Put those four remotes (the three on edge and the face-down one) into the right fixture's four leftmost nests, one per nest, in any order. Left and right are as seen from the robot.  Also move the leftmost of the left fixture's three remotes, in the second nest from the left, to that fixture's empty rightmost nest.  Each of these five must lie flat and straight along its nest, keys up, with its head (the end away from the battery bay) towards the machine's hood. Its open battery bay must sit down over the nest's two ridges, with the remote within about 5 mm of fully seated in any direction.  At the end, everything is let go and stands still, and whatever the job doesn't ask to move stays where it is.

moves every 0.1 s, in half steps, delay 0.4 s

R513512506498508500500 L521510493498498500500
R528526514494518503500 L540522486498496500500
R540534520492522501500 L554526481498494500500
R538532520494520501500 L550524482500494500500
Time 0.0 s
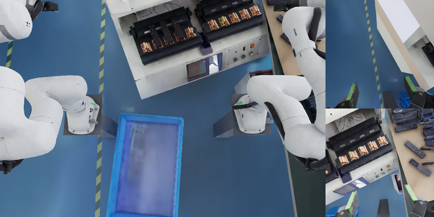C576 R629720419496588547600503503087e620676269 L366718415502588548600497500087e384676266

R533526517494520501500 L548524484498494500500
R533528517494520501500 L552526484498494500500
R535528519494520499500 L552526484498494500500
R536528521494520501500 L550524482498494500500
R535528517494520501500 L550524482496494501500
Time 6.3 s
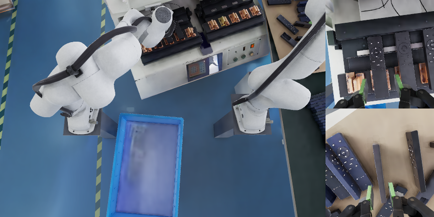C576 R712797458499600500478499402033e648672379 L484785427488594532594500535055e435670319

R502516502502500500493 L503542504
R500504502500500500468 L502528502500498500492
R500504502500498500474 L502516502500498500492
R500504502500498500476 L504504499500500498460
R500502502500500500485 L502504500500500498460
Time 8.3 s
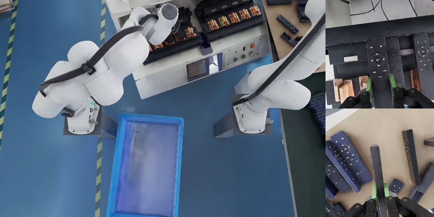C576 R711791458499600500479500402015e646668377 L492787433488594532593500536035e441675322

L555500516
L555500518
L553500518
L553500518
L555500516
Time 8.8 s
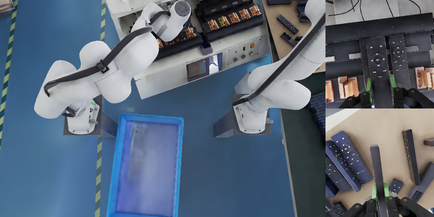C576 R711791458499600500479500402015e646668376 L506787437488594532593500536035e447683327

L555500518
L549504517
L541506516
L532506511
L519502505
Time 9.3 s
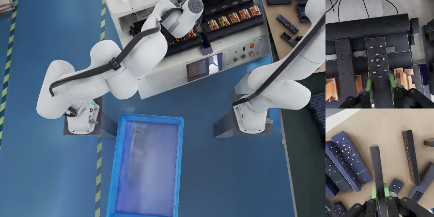C576 R711791458500600500479500402015e646668376 L519787441488594532593500536035e452691333

L515502504
L515504506
L517506507
L515506508
L515504504
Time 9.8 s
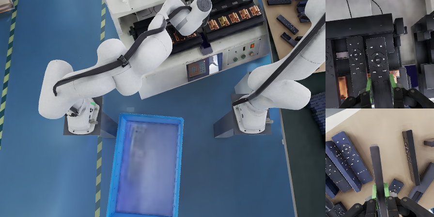C576 R711791458500600500479500402015e646668376 L527789444488594532593500536035e455699338

L515504504
L515504506
L509502505
L504498501
hold
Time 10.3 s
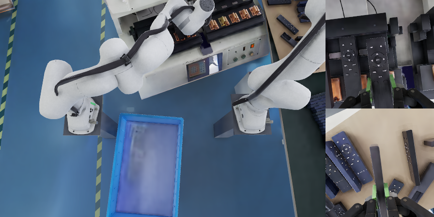C576 R711791458500600500479500402015e646668376 L531791445488594532593500536035e456702341

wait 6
R477494496498496502490 L497504509500502500490
R454490491499490506490 L495508517
R439486485497488509490 L494512523
R443484485497490509490 L495514521
R447488486497490509490 L502514512
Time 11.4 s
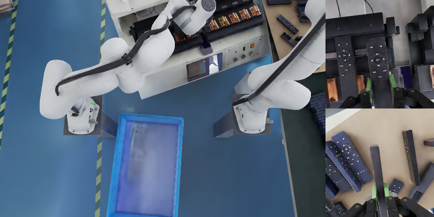C576 R711791458499600500481499402015e645667376 L532791446488594532593500536035e456704343

R444488489497490509490 L503514504
R443488487497490509490 L504514501
R443486487497490509490 L502514502
R445486486497490509490 L502514502
R445486486497490509490 L502512502
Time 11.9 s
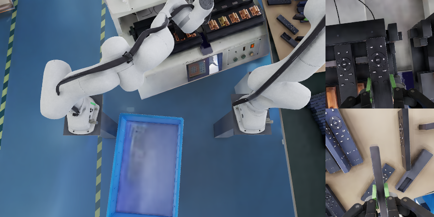C576 R696788456492600497491496400015e642663372 L530794449488594532593500536035e456706345

R443488487497490509490 L502510502
R443488487498490511490 L502506502
R443488487497488509490 L502504502500500500517
R445488486497488509490 L502502502500500500517
R443488487497490509490 L502502502500500500517
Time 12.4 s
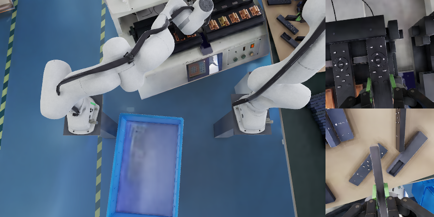C576 R683785453486599493501493400015e638660368 L531796449488594532593500536035e457707345

R443488487497490509490 L500500502500500500510
R451490487497492509490 L504470497
R456492489497492507490 L505442491
R464494491497494507490 L504426485
R456490489497492507490 L504442477
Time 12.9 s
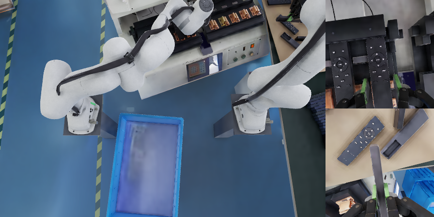C576 R669782450480597489512491401015e634658365 L531797449488594532593500536051e457707345

R447488488497490509490 L508460472
R443490485497490509490 L515464465501498494500
R445492486497490509490 L516460463504494487500
R445492486497490509490 L519462465505492479500
R443490487497490509490 L523468466506490475500
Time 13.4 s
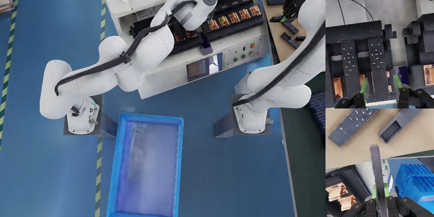C576 R658780448475596485520490403015e632656363 L533784446488594532593500535052e455701342

R443488487497488509490 L525470466507488470506
R443490487497488509490 L523468466507488470506
R443492487498490511490 L523468464507490470506
R445492486498490511490 L523468466507488470500
R447492486497490509490 L525468468507488470500e488484449
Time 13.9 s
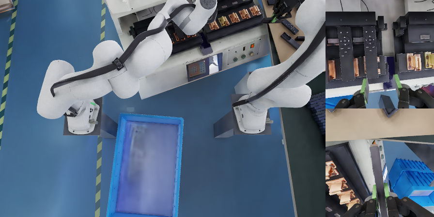C576 R643778445470593479531489406015e629655361 L539773437501594535589483542052e453693332

R443490487495490507490 L525468466508488472500e490490449
R441492485495490509490 L529470467509488470500
R445492486497490509490 L532474473509488468500
R447492486497490509490 L537480478509488466500
R445490486497488509490 L542484481507486468500
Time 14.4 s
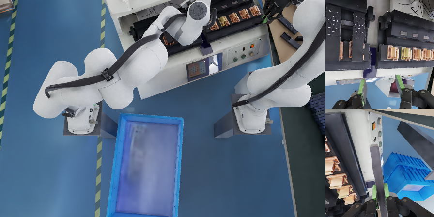C576 R629776442466590474542490410015e626654360 L547764429522588542576457549059e449686321

R443492487497488509490 L546486481509486468500
R446492488497490509490 L548488482509486468500
R445492486497490509490 L527494490505494481500
R445492486497490509490 L506500499
R445492486495490509490 L495494507
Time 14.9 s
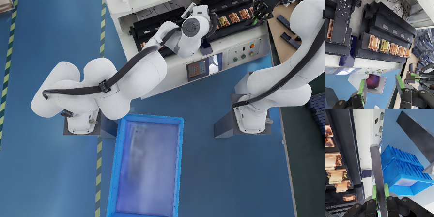C576 R615774439462587467552491415015e624654360 L557758422540575553553434553059e448686312

R445492486495490509490 L498496500
R446492488495490509490 L501502496
R446494488497490509490
R444492489497488509490 L497500505
R444492489497488509490
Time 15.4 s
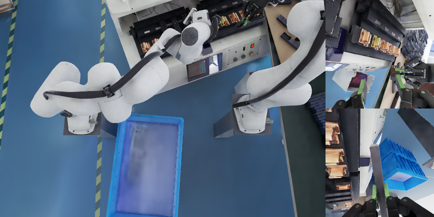C576 R601773436460583461561492421015e621654360 L562756421546568557543427553059e450690310

R446492488495490509490
R447494488496490511490
R452494489495490509490
R458494492497492507490
R467494493499494504490
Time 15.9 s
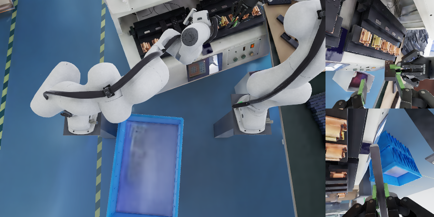C576 R586771433458579455569495428015e619654362 L562757421546568557543427553059e450690310

R481496495
R485496494498498502490
R483496497497498505490
R481496495497496505490
R483498497
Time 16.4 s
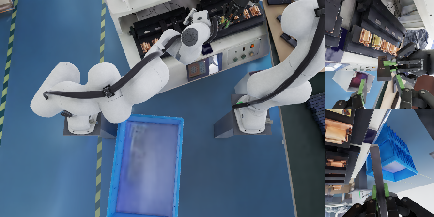C576 R575770431458575450575498434015e617655364 L562757421546568557543427553059e450690310

R485496496500496502490
R483496495
R483496495498498502490
R491498495
hold
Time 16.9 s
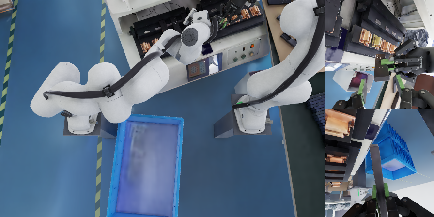C576 R572770431457574448577499436015e617656365 L562757420546568557543427553059e450690310

hold
hold
hold
hold
hold
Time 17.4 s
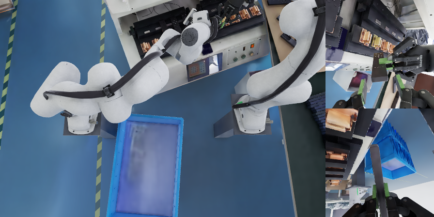C576 R570769430457573447577500437015e617656366 L562757420546568557543427553059e450690310

L507506503
L511512508
L514514510
L512512510
L509510507
L509510507
L509510509
L509506505500498500487
L505502503500498500487
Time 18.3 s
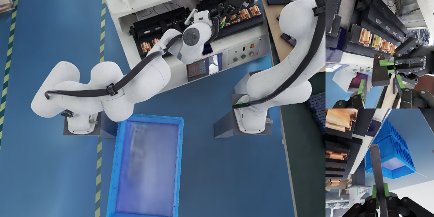C576 R570769430457573447577500437015e617656366 L563759422546568556543427553059e451692312

L502502502500500500460
L500500502500500500460
L502500500500500500460
L502500500500500500464
L502500500500500500464
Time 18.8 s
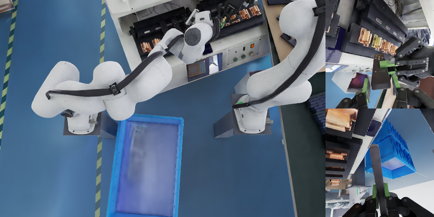C576 R570769430457573447577500437015e617656365 L565761423546568557543427553045e453694313

L502500500500500500464
R500500500500500500540
R500500500500500500540
R498502500505500495540 L502500500510514511490
R500504500509500493533 L498500500520526521490
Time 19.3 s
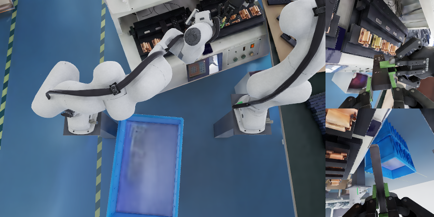C576 R570769430457573447577500437015e616656365 L565761423546568557543427553035e453694313

R502506498516500487525 L498500500533548539490
R502508498520500485516 L496500501543564554490
R502508498522500482508 L498496502546570558490
R499508496520500483500 L496498503546570558490
R502510500520500483500 L498500498546570558490
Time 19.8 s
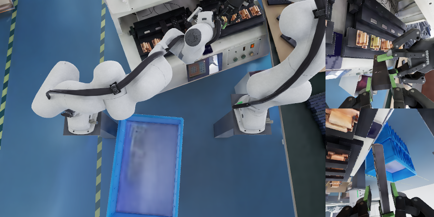C576 R569769430459577450577500437045e616655363 L565761423546568557560429537035e452693314

R504510499520500483500 L498500498548570557490
R502506500512500488500 L498500498535552543490
R502504500507500495500 L500500498523534529490
R505504503 L500500498513522516490
R504504501 L499500496505512507490
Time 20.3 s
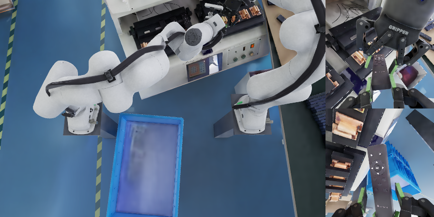C576 R569771430472589465578500437058e613651352 L565761423546568557588474460035e450687320

R502502500500500498460 L498500500503506504490e498498500
R502500502500500500460
R502500502500500500460
R500500502500500500460
R498500502500500500463
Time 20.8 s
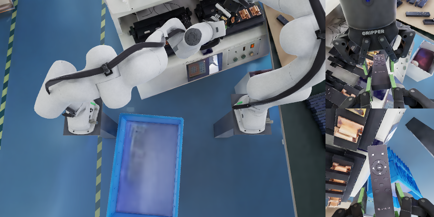C576 R569771430475592470578500437056e612650349 L565761423546568557578499437035e449685323

R498500500500500500465 L501498496
R498500500500500500464 L501498496
R498500500500500500465 L501498496
L502498498
hold
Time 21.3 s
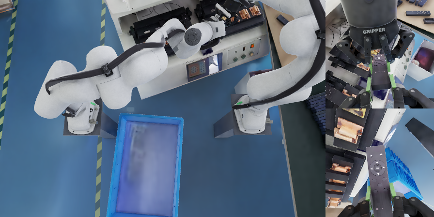C576 R570771430475592470578500437035e612650349 L565761424546568557578500437035e449685323

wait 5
R498502502 L502498498500500500527
R500502502 L501498496500500500527
R517508516508490499490 L494488489500500500527
R535516529516482498490 L483482484500500500519
R549520531517478495490 L474486488500498502509
R549520527518476497490 L473492494
R547518527518476497490 L484500501478468477500
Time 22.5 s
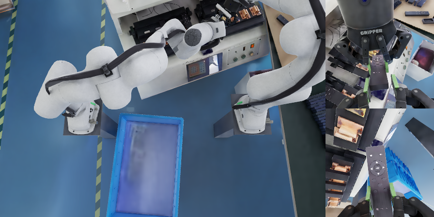C576 R570771430476592470579501438035e612650349 L566760422547568557577500437048e448685322

R546518525518476497490 L489504506458438450500
R547518527517476495490 L491508509453428445500
R547518527517478495490 L497510507455428444500
R545520529515478496490 L497506505453428445500
R547520529516476498490 L493504509453430445500
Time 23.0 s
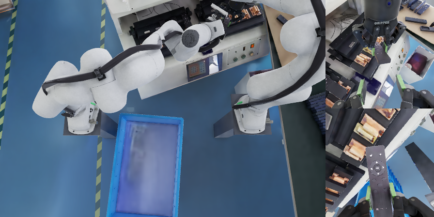C576 R580776439483597482590508457035e613651350 L563756419547568556585482451062e446682318

R543518532518476497490 L493504509453430445500
R543518530518478497490 L495506509452428443500
R543518530517478495490 L495506507475460470500
R542518534515478496490 L495506507495490497500
R542518536516478498490 L493502509e504508497
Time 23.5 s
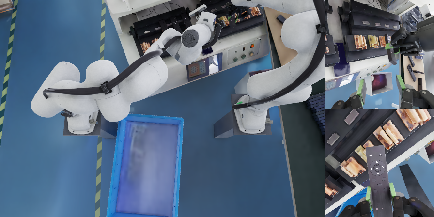C576 R592781449488599497598511481035e615651353 L562756419547568556561429536062e449688310

R540518534516478498490 L493502509
R538518535516478498490 L497506507
R536516535516478498490 L495508507
R534516537516480498490 L495504507
R537516539516480498490
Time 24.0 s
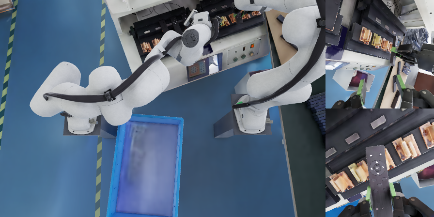C576 R601785458491599509600509500035e616652356 L562756419546568557543427553062e450691308

R532516535514480498490
R527512530512484498490
R520508523510488498490
R510504511504492499490
R509504507502494500490
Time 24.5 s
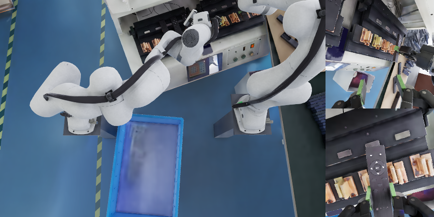C576 R610789469490597523597505523035e619655363 L562757420546568557543427553062e451692307

R512504510504492499490
R514506510506492499490
R513506508504494499490
R509504507504494499490
R509502509504494499490
